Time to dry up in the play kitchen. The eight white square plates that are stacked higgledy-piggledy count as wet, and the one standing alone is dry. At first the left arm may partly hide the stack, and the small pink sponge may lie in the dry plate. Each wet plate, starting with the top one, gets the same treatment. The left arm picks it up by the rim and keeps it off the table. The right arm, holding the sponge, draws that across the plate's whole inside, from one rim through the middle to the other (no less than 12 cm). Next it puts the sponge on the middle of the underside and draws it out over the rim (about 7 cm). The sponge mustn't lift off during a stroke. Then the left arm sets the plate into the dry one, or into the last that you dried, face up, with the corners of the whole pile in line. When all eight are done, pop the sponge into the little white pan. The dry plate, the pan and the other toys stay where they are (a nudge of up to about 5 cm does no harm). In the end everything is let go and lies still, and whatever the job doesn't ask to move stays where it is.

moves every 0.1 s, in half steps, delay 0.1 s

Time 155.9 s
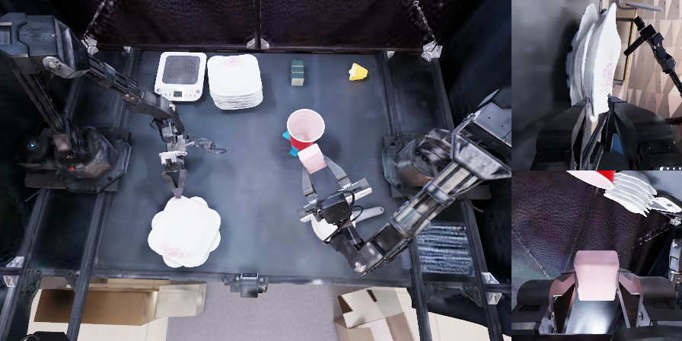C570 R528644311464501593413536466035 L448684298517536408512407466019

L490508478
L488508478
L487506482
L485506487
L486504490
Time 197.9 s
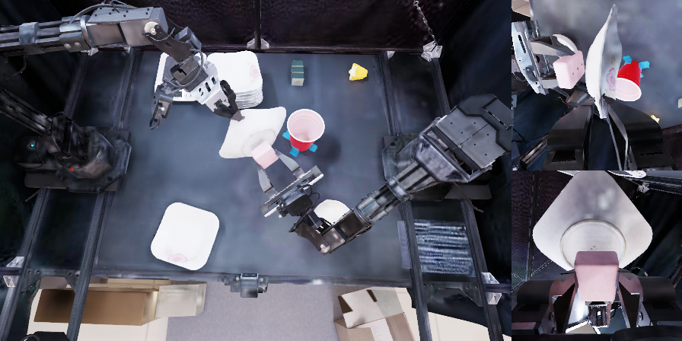C570 R502647315442488581420528447035 L489634328551582474467546583007

R498522516517494521490
R489524530516496517490
R484518541514498510490
R482512543507498504490
R484508541
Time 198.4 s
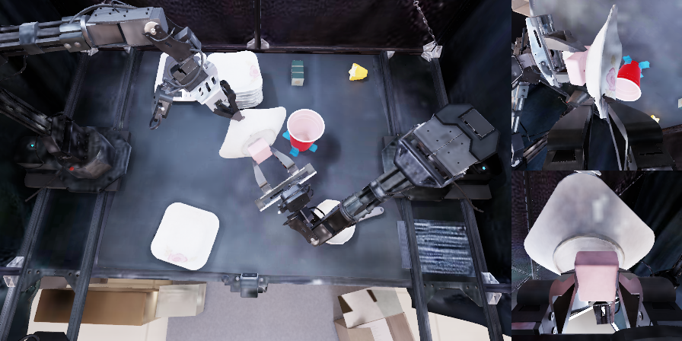C570 R499650320443475578418521446035 L489634328551582474467546582007

R492506527
R501506519 L499500496
R512504518 L500498494
R523500523 L500500494
R533496530 L500498494
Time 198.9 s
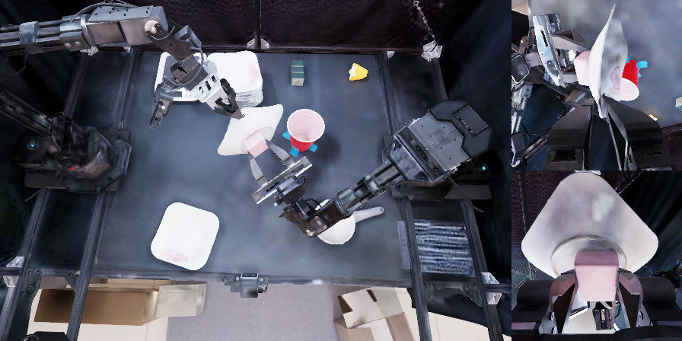C570 R497651323441473576419521445035 L489634330551582475466546582007

R538488534 L500498494
R541486539 L500498494
R542486541 L499498496
R544488542 L499500496
R546488542502506499490 L499498496
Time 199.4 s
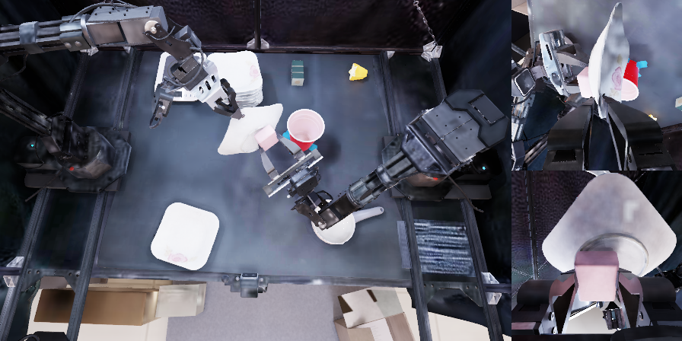C570 R504649327440474576420522444035 L489634330551582475466546582007

R543488548502506499490 L499500496
R537490552 L501498496
R532492561501506498490 L499498496
R530492569501506498490 L499500496
R530494571501506498490 L501498496
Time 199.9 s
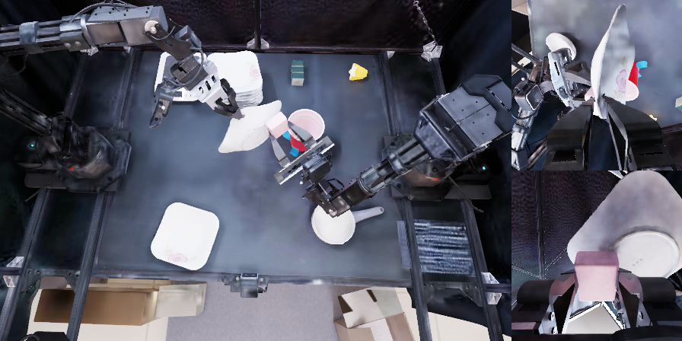C570 R510647334440473575420521444035 L489634329551582475466546582007

R530494571501506498490 L499498496
R526498555501506496490 L499500496
R519500535501504496490
R519502507 L501500504
R520500489 L502498509
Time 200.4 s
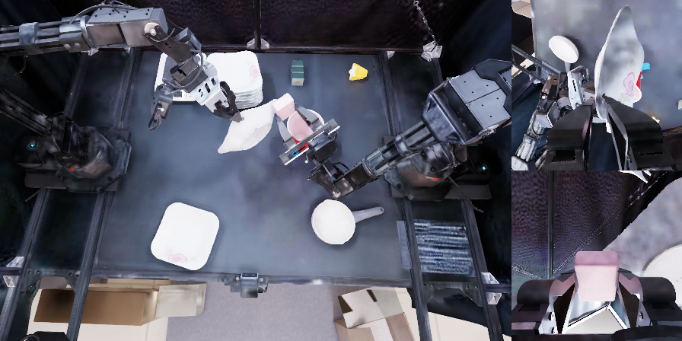C570 R513646344442473577418521446035 L489634328550582474467546582008

R517496463501506496490 L495498517513502499494
R511494441502510494490 L489500524522504502494
R490492420500516492490 L478496548547508503494
R476492410497522489490 L471488566566510502494
R470498400492526483490 L470474599583510501494
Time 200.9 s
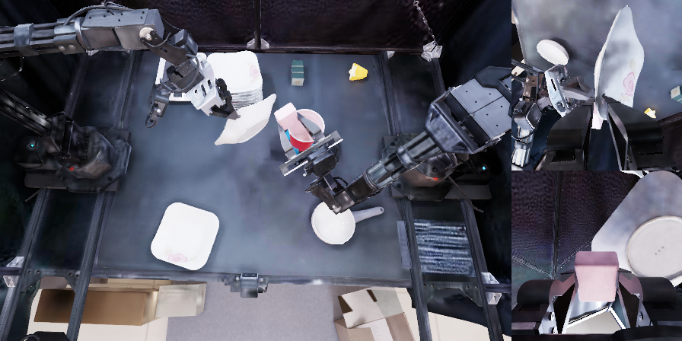C570 R514644335448475582415524454035 L486634331548587486471531590008

R473504390489526480490 L469466622590506499494
R481512378484522477490 L471460639596504498494
R489516372479520471490 L472456648599502497494
R499520373478514469490 L475456645600506499494
R504522376476510468490 L476452641599510501494
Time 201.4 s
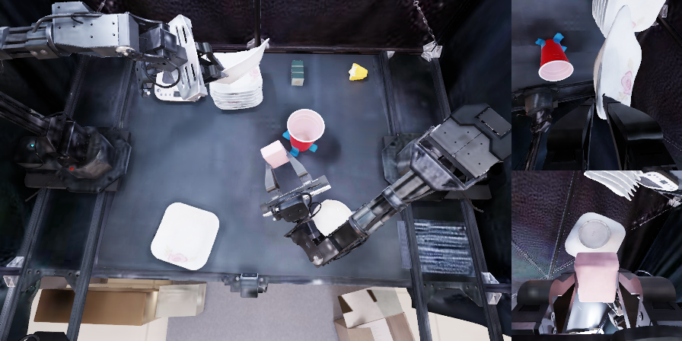C570 R508646311462492592413536467035 L480626356551577539476469592007

R507518402480506474490 L479458625600518506494
R508512427485502481490 L480468615601524512494
R507504460493500490490 L479496590596534521494
R504500478 L480522569591542530494
R503498488 L484562541571542537494
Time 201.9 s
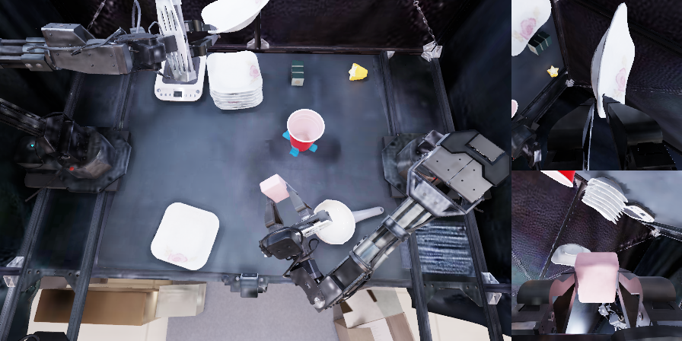C570 R509649296466508593418546466035 L476621376560541569494416555007

R505498491 L487594523553538540494
R505496491 L492620514529524535494
R505496491 L496634513510512530494
R504496493 L497632512501504527494
R503496497 L492622512497502524494
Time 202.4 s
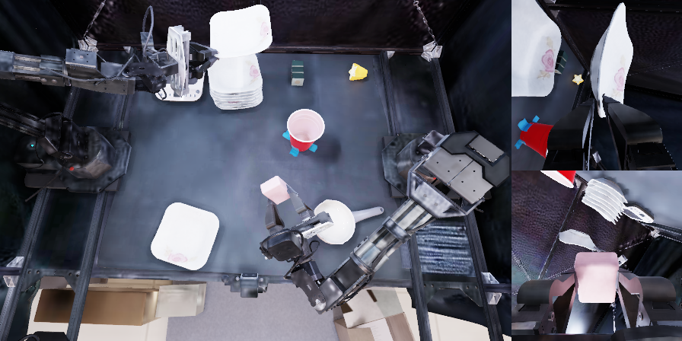C570 R509649295465509593419547465035 L474642378567539563522408533007

L490586514499500516494
L491556516502498513494
L493530517505498510494
L496518515508500509494
L495512517508498509494
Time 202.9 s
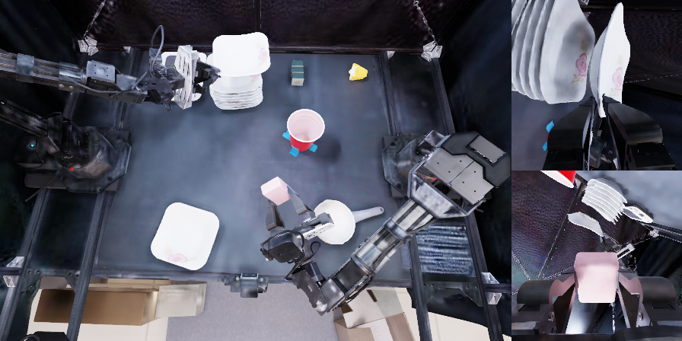C570 R509649294465509593419547465035 L474655378565546561528412537007

L495510517507498506494
L496510515507498506494
L496508515507500506494
L494506513505498505494
L495506509
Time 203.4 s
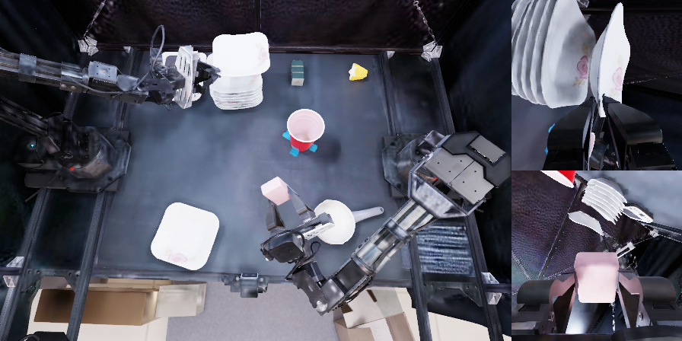C570 R509649294465509593419547465035 L473656379564546562530411536007

L499504504
L499500502
hold
hold
hold
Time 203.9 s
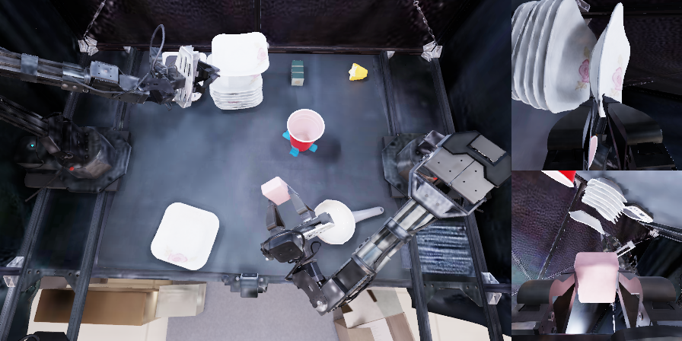C570 R509649294465509593419546465035 L473657380563547562531412535007

hold
L498514501496496505494
L497526503494494513494
L497530503492494514494
L502516501494496507494
L504510501495496503494
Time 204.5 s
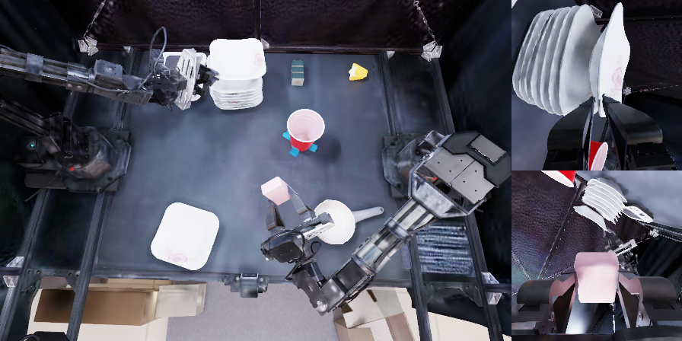C570 R509649294465509593419546465035 L471662380557553563537415538007

L506510500
L506512500499498502494
L504512499
L505506497
L505506497
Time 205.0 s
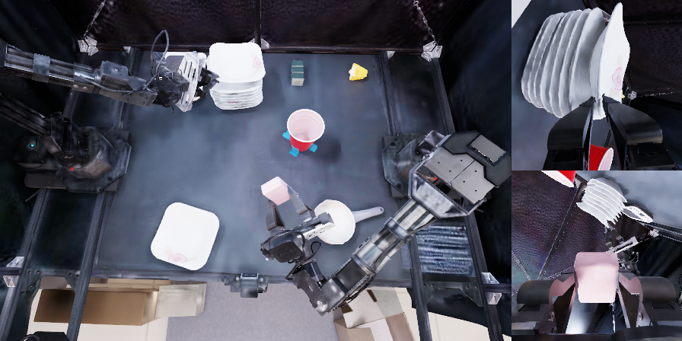C570 R509649294465509593419546465035 L471665381554555563538417540007

L504512495
L504510495498502499514
L501508496498500501513
L499508496498500501510
L501506496
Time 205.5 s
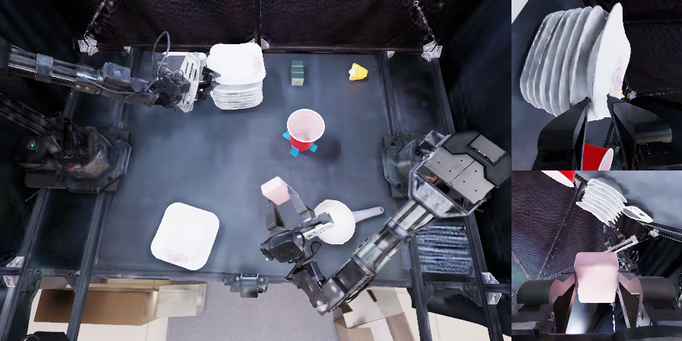C570 R509649294465509593419546465035 L472665381555555563537416540018

L502504494
L501504496
L502502494
L501502496
hold
L501502496
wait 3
L499500498
L497498495
L489496487
L483492479
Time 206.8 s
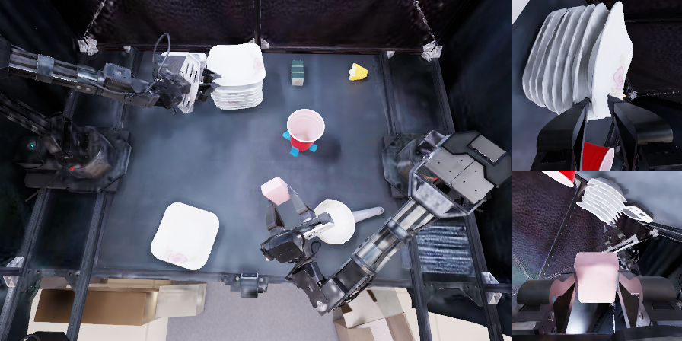C570 R509649294465509593419546465035 L472666380554556563537417541019

L473486470
L470482466499498498500
L469476477489478487500
L469470491480460476500
L466470501464434465500
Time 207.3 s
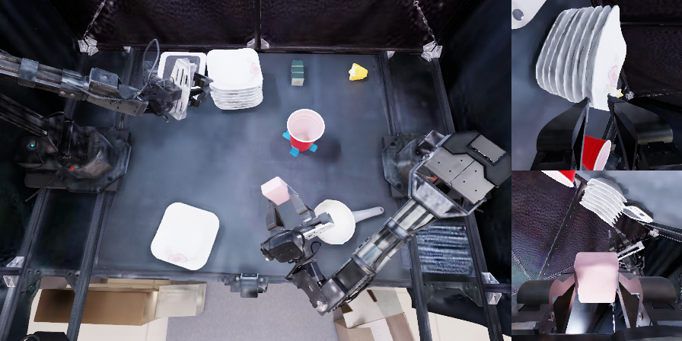C570 R509649294465509593419546465035 L466663374552556565530417547019

L469464506453416453500
L463478498445406453500
L461494485440404456500
L457512463440404462500
L455526446438406468500
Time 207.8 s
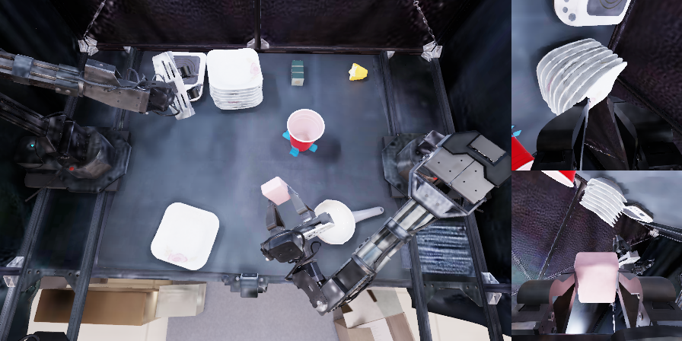C570 R509649294465509593419546465035 L457660374526569568463442572019

L454534427438410476500
L457536417437412482500
L458538405437412488500
L459538395438412493500
L463534390440412499500
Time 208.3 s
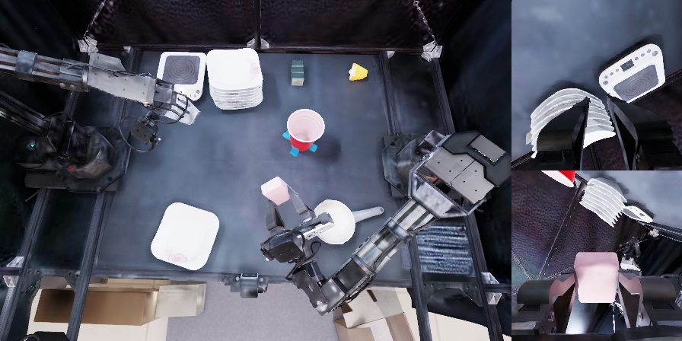C570 R509649294465509593419546465035 L446668356499592539412480544019

L464530386441412504500
L470522385441414508500
L475516385442414513500
L479512386443412517500
L482510387444410521500
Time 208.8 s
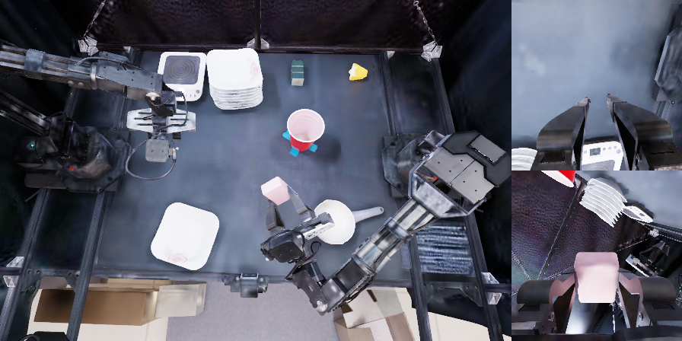C570 R509649294465509593419546465035 L438674332483598491403482487019

L489506393444408528500
L496500397446408530500
L507498410446406535500
L515496419448404537500
L524500438451398542500
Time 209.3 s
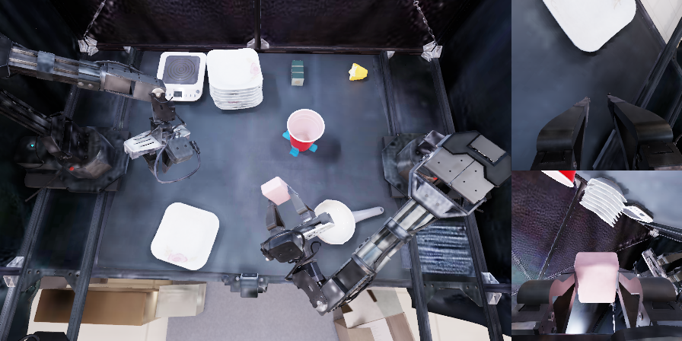C570 R509649294465509593419546465035 L436675309485581444438448441019

L531502451452396545500
L534508470456400544500
L535510485461404543500
L526512497472426534500
L520510504479448523500
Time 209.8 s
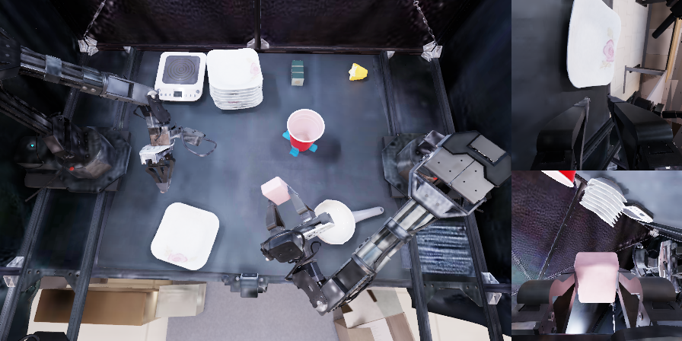C570 R509649294465509593419546465035 L441676301513560421508420441019

L512506503488472511500
L507502504492484506500
L507500504495490503500
L507498504498492501500
L505498504498494501500
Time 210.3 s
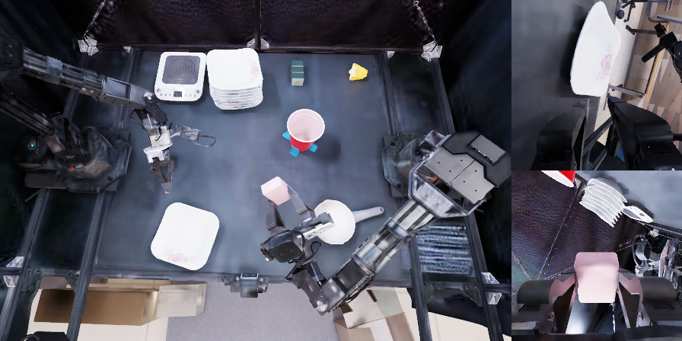C570 R509649294465509593419546465035 L443678301521556420522418448019

L506498502498494501500
L503498503
hold
hold
hold
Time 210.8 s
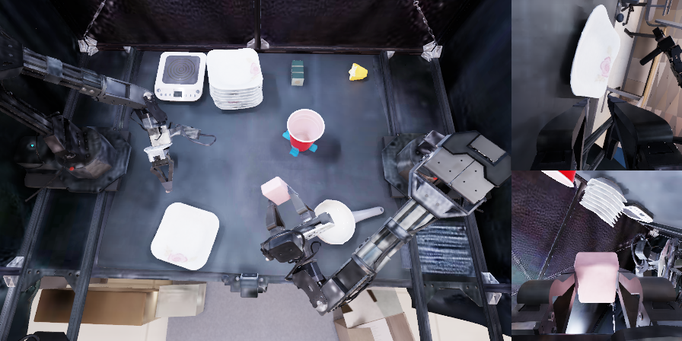C570 R509649294465509593419546465035 L443678302522555420524417449019

hold
L497528495
L494558492
L492554491
L492552491502500501500
L491554489
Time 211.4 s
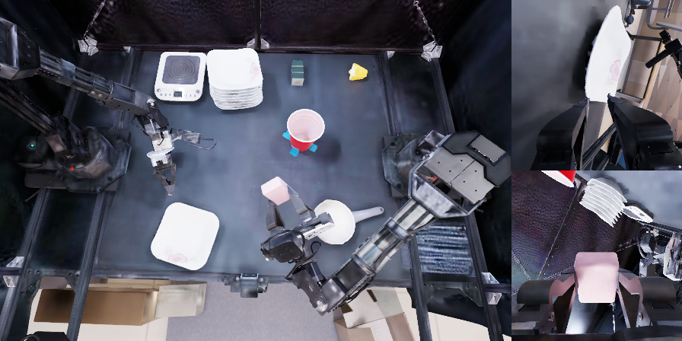C570 R509649294465509593419546465035 L443685302524556420525417450019

L491540489
L497520474
L502508465
L500506465
L500510471
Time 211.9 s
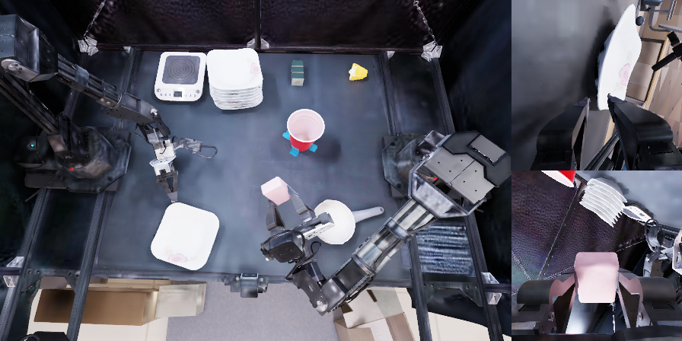C570 R509649294465509593419546465035 L444691298525556421525418449019

L501514475
L498514479
L499514481
L499512481
L496510484
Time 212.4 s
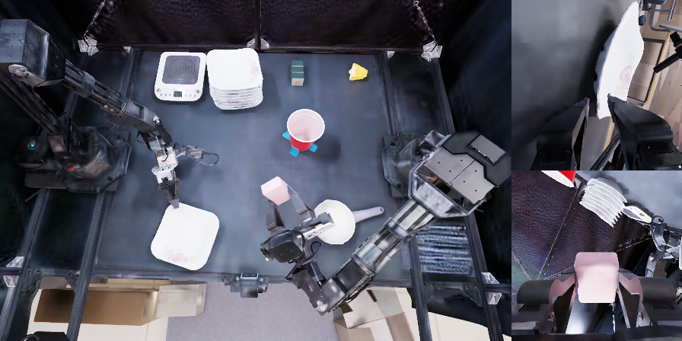C570 R509649294465509593419546465035 L445693294525556421525418449019

L498506485
L499504481
L496504484
L497502489
L498502493
